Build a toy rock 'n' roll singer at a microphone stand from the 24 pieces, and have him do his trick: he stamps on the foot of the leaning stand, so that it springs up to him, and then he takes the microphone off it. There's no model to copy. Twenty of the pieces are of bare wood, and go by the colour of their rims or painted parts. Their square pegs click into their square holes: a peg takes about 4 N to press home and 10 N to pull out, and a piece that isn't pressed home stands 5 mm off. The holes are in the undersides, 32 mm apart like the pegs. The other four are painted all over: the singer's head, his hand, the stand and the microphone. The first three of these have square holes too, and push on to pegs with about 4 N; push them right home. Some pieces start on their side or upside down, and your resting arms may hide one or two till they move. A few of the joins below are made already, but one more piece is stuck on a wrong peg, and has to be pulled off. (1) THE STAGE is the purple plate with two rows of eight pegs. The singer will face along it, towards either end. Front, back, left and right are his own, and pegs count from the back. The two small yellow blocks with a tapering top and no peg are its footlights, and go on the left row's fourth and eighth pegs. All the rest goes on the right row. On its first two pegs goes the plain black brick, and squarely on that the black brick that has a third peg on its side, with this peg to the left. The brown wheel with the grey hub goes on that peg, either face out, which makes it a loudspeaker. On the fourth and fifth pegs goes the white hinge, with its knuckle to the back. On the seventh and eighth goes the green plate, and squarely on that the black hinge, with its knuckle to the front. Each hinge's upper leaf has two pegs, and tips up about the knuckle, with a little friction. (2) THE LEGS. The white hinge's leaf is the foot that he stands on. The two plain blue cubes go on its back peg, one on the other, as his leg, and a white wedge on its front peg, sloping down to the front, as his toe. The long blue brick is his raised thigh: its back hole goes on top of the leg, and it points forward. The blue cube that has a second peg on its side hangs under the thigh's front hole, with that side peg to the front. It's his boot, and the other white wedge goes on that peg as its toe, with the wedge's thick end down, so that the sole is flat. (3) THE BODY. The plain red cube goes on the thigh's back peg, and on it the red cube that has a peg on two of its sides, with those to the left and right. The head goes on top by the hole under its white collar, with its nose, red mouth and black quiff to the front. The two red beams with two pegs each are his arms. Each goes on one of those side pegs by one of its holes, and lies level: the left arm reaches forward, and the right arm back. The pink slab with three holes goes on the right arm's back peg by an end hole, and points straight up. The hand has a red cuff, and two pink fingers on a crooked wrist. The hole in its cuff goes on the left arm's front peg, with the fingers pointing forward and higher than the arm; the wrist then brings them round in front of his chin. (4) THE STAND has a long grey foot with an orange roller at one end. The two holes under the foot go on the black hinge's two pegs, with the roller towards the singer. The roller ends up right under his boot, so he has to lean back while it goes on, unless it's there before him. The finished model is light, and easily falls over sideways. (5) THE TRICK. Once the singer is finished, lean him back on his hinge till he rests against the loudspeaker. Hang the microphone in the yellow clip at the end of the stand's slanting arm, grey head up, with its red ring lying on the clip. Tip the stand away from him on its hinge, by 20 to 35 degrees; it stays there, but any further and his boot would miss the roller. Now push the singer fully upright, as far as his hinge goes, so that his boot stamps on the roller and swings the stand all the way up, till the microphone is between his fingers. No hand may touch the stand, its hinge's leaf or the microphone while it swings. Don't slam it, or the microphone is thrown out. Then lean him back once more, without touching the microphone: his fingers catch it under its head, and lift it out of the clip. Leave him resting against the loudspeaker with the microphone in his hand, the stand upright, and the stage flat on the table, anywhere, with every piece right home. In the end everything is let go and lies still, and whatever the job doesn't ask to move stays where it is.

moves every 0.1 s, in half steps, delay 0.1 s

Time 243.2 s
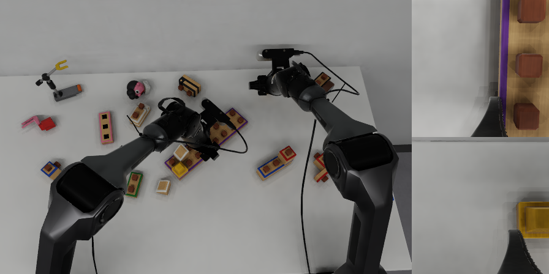C565 R553703387496587550600501506040 L507711343520597516562500422063

L509498486500540500490
L506500490498530500490
L505502488498530500490
L507504486496534500490
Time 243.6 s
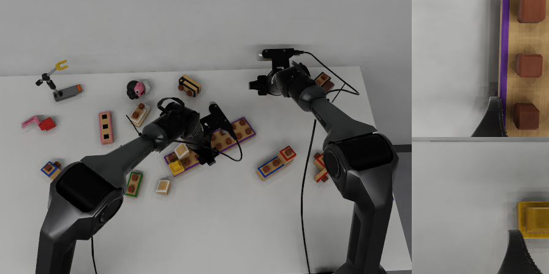C565 R553703387496587550600501506040 L508712341523596513545501411063

L507502488496530500490
L502502494496518500490
L500502496498508500490
L500500500
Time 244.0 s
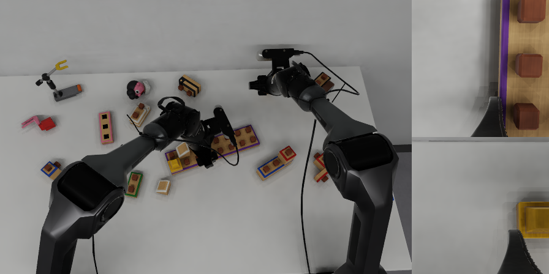C565 R553703387496587550600501506040 L510712340524596510534501406063

L502500502502504500490
hold
L500500504
hold
hold
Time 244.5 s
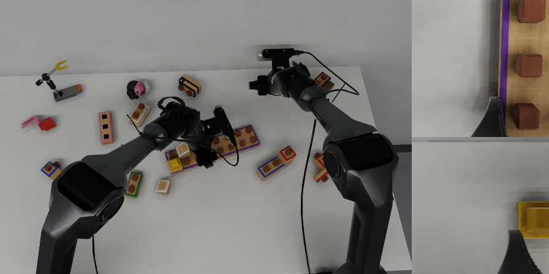C565 R553703387496587550600501506040 L510712340524596510534501406063

hold
hold
hold
hold
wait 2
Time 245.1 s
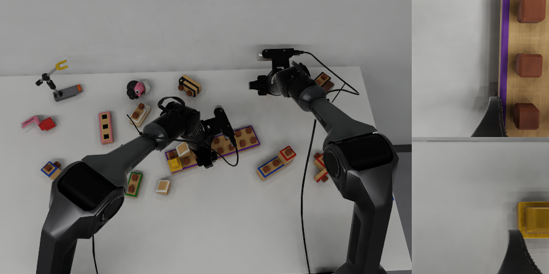C565 R553703387496587550600501506040 L510712340525596510533501406063

R504520510498502500500 L500500502500500500520
R505536520 L502500502500500500520
R505534518 L500500500500500500513
R507534514 L494488498
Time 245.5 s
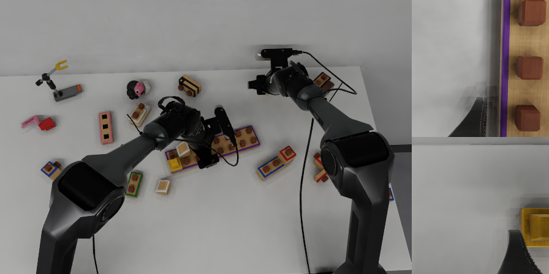C565 R553707389496587549600501506040 L510711340525596511532502405082

R507528514498504500500 L490476498498496500500
R507524514 L488470495
R507522512 L486466495
R510518508 L486468493
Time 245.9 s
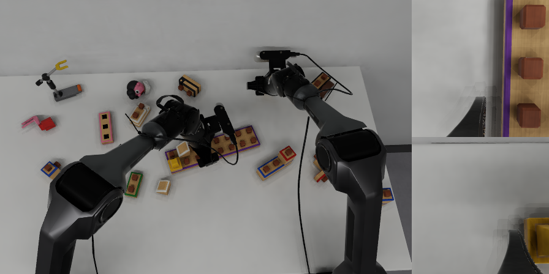C565 R553711391497587549600501505040 L510708341526596512532503405082

R508516506 L488474491
R508510504 L490478490
R506506502 L491478488
R506504502 L491478486496500502500
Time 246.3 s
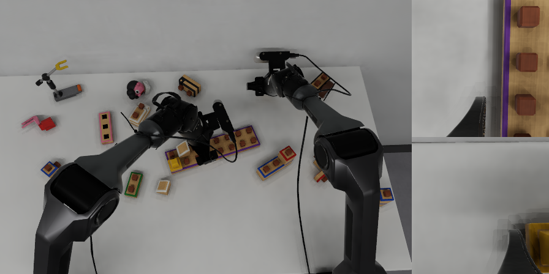C565 R553712392497587549600501505040 L509705341526596512532503405082

R506504502 L491482486
R506504500 L491490488
R506504498 L492494490
R506504498 L492496490
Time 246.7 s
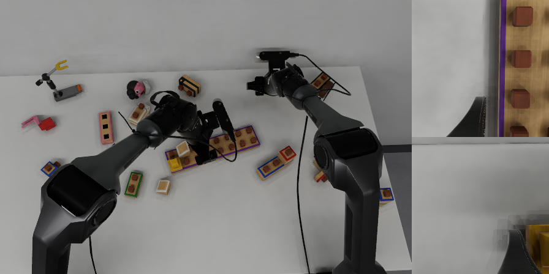C565 R553712392497587549600501505040 L509704340526596512532503405082

R506504498 L492496490
R506504498 L492496490
R506504498 L492496490
R506504498 L492496490
R504504498 L492496490
R502504496 L494496492
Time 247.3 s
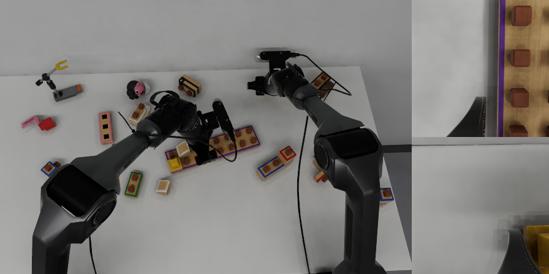C565 R554712392497587549600501504040 L509703340526596512532503405082

R500504496 L494498494
R500504496 L496502496
R500504496 L496502498
R500504496
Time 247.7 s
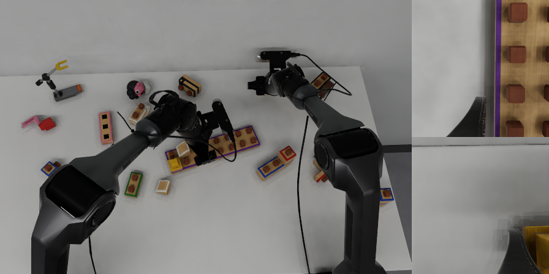C565 R554712392497587549600501504040 L508703339525596510532502405082

R500504496
R500504496
R500504496
R500504496
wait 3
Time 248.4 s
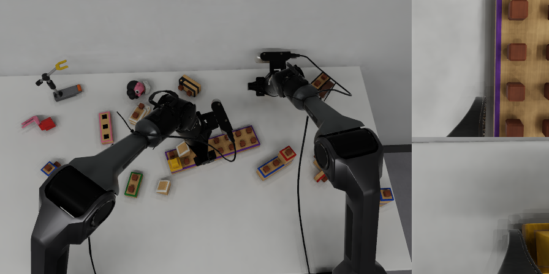C565 R554713392497587549600501504040 L508703339525596510532502405082

hold
R500500500500498500479
R500500500500498500479
R500500500500500500490
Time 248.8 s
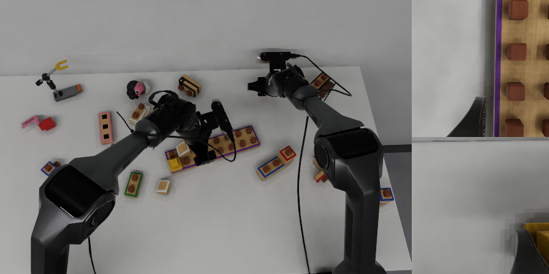C565 R554713392497587549600501504030 L508703339525596510532502405082

R500500500500500500490
R500498500500500500490
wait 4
R498478500 L502484496498498498500
R496458498502500502490 L504468492496494496500
R490436494500496502490 L509430474492488494500
R482420493500492500490 L518400461490484490500
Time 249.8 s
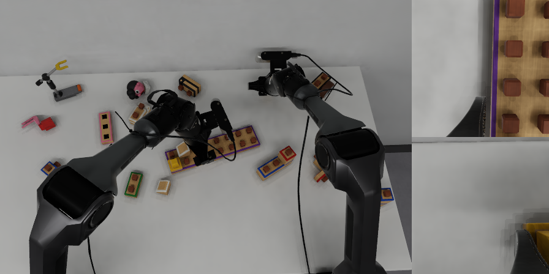C565 R554709391497587549600500505030 L507700338525596509535500406082

R473430487498482498490 L510392456490482492494
R467446480496472496490 L504402454492484494494
R463460478496468494490 L498420458492486496500
R457472472494466494490 L488424467500482496500
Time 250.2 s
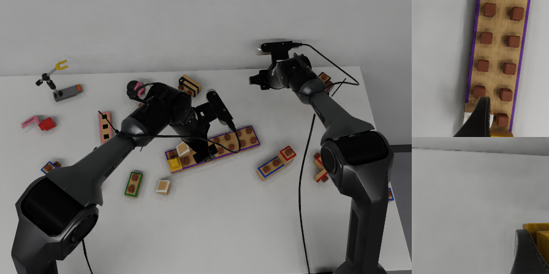C565 R552701389494588546599498516030 L506683331527596507544494411077

R458478466492464494490 L479422475506478496500
R462482466492466494490 L479430481508478496500
R465484468494468494490 L459448486508478500493
R465486468494468496490 L442460489510478504493
